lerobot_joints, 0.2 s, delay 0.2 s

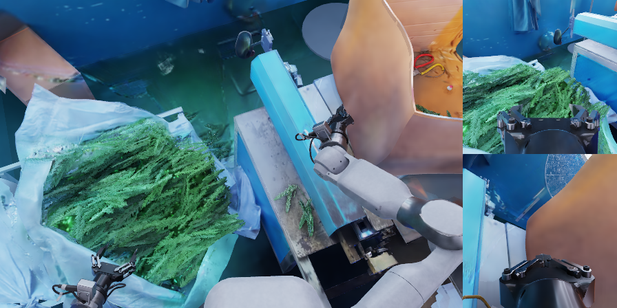R joints 31 39 -90 87 80 -23 48, 733 -392 98, 87 -34 -37, 1 -71 70, 0. L joints 120 -71 -71 -136 -26 30 29, 299 336 21, 79 -19 -58, -25 -97 -2, 88. Camera 52 6 1213, 42 -1 -91, -4 -100 0
{"right_j1.pos": 31.1, "right_j2.pos": 39.4, "right_j3.pos": -90.0, "right_j4.pos": 87.1, "right_j5.pos": 79.7, "right_j6.pos": -22.7, "right_j7.pos": 48.2, "right_grip.pos": 0, "left_j1.pos": 119.7, "left_j2.pos": -71.2, "left_j3.pos": -70.8, "left_j4.pos": -136.3, "left_j5.pos": -26.3, "left_j6.pos": 29.6, "left_j7.pos": 29.5, "left_grip.pos": 100}

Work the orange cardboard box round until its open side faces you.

{"right_j1.pos": 29.5, "right_j2.pos": 23.7, "right_j3.pos": -89.0, "right_j4.pos": 106.2, "right_j5.pos": 80.8, "right_j6.pos": -11.9, "right_j7.pos": 52.1, "right_grip.pos": 0, "left_j1.pos": 119.7, "left_j2.pos": -71.2, "left_j3.pos": -70.8, "left_j4.pos": -136.3, "left_j5.pos": -26.3, "left_j6.pos": 29.6, "left_j7.pos": 29.5, "left_grip.pos": 100}
